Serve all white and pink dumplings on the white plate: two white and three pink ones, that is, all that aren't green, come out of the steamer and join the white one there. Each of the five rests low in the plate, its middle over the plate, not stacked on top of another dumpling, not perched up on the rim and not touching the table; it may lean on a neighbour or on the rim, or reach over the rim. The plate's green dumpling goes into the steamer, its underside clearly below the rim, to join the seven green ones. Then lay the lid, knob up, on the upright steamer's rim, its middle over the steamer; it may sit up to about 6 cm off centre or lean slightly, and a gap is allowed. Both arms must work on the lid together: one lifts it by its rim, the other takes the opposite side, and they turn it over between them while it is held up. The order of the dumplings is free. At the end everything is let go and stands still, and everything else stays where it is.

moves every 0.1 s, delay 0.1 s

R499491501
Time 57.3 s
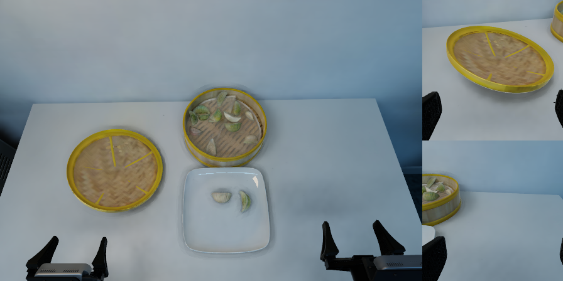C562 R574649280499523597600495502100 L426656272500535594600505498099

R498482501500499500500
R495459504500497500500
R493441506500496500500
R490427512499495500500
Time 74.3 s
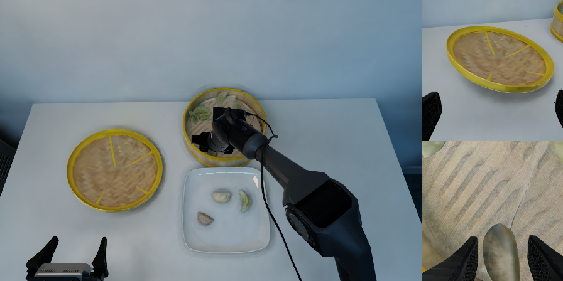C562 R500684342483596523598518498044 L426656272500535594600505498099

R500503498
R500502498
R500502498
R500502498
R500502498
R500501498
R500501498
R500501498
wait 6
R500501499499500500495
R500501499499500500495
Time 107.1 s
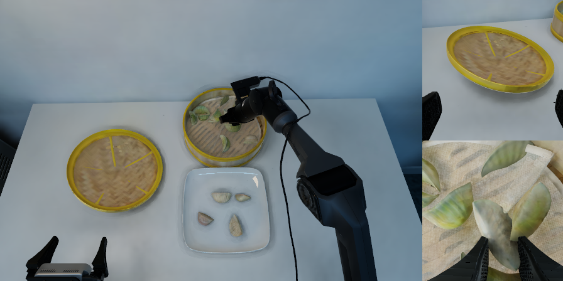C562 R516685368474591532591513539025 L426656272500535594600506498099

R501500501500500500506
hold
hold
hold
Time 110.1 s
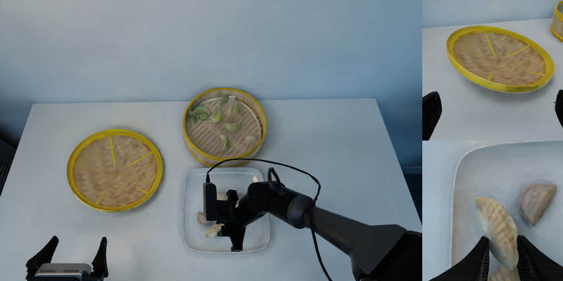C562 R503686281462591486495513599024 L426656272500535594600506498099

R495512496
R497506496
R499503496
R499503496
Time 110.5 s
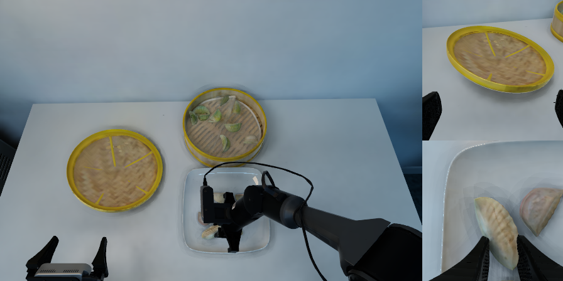C562 R502688281461591486495513599024 L426656272500535594600506498099

R499503496
R500503496
R500502497
R500501498
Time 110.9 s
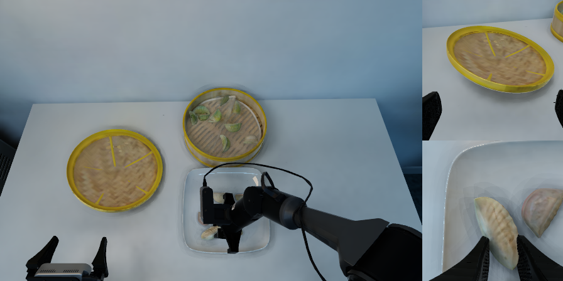C562 R502689281461591486495513599024 L426656272500535594600506498099

hold
hold
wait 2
R500500500500500500517
R500500500500500500517
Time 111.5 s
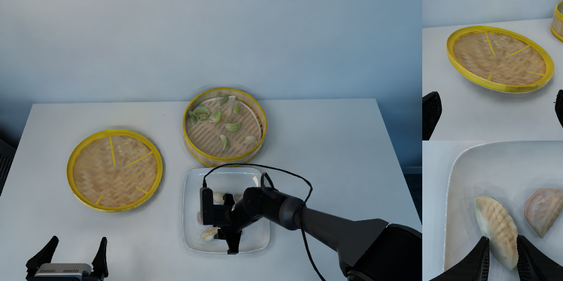C562 R502689280461591486495513599027 L426656272500535594600506498099

R500500500500500500510
hold
hold
hold
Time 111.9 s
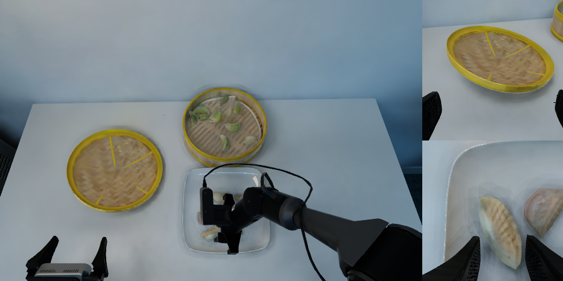C562 R502689280461591486495513599040 L426656272500535594600506498099

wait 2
R504490501
R508480502501499499500
R515459506503499497500
R522441510505499495500
R526441528508499491500
R529450543509499488500
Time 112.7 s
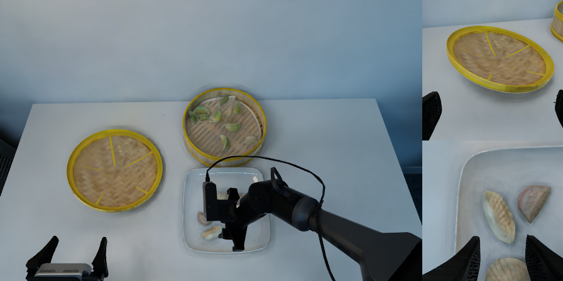C562 R505677283464593489494510599040 L426656272500535594600506498099

R530470561511500485500
R531483572513500483500
R531494579513500481500
R530498581514500481500
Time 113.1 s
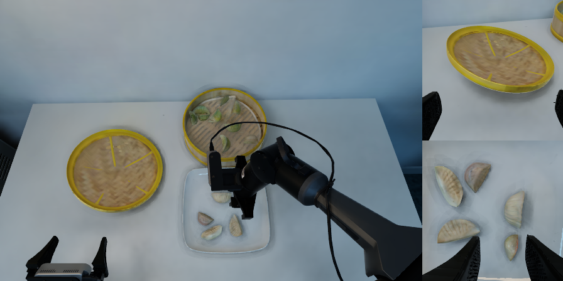C562 R513667306480598503493496600040 L426656272500535594600506498099

R531497582514500481500
R531496581514500481500
R529498576513500481500
R528500570513500481500
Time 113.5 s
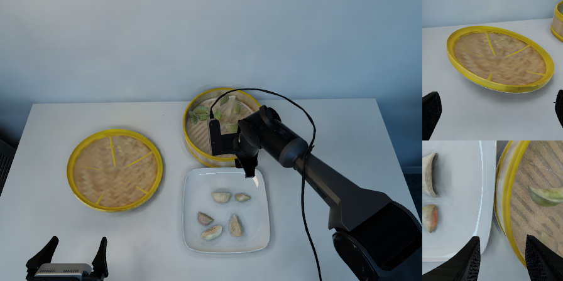C562 R519668333498598519489481598040 L426656272500535594600506498099

R523505551512501484500
R519508536510501486500
R513505520507501491500
R506499513505501496500
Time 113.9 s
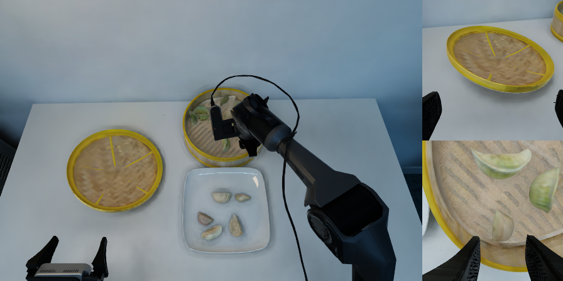C562 R525673345513595527485475596040 L426656272500535594600506498099

R503494508504501499500
R501493506503501500500
R501493506503500500500
R501493506
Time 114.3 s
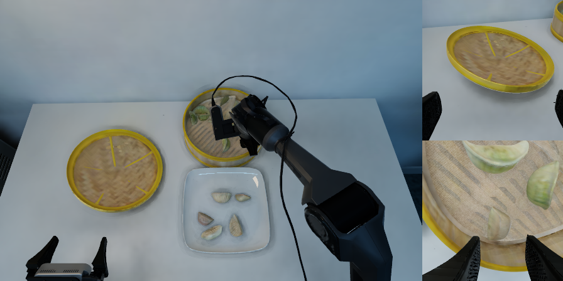C562 R525673346514595528486474595040 L426656272500535594600506498099

R501495504
R501496503
R501497502
R500497501
